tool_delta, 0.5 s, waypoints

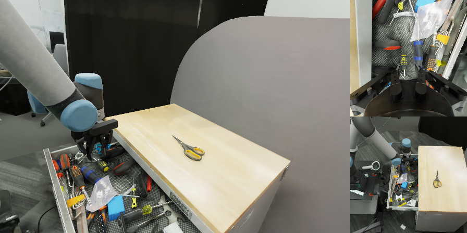R -262 430 547, 0 100 0, -61 0 -79, 42. Camera 390, 4 41 91, 100 -9 0

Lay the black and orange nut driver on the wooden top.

R504524492500500499500
